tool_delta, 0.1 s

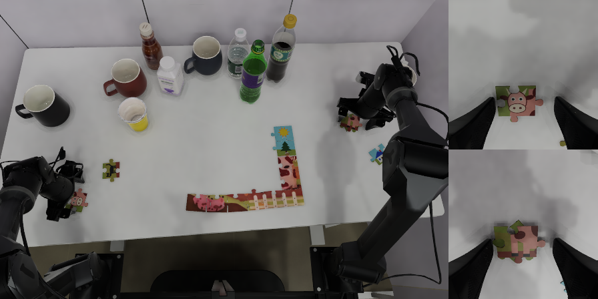R 391 833 402, 0 100 -1, 95 0 -32, 73. L -374 830 180, -1 100 2, 15 -2 99, 74. Camera 848, 2 94 35, 100 -2 0

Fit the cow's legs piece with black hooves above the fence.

R502498502500501499501 L498496506502499501501
